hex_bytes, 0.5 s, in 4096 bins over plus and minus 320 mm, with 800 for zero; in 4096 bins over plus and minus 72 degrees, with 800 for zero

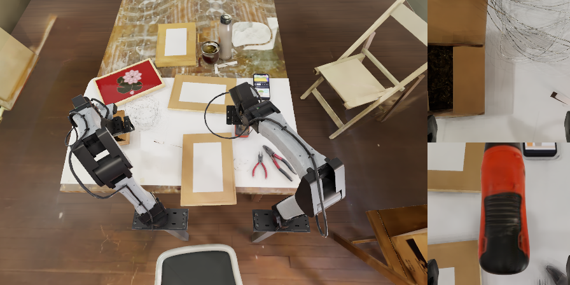R 103 728 497, 4 81 59, 100 -2 -4, 97. L -404 832 490, 16 93 34, 96 -23 18, 98. Camera 933, -2 89 46, 100 2 0

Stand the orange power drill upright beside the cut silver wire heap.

7FF8008037FB7FB80600E7FE8018028098047FE000
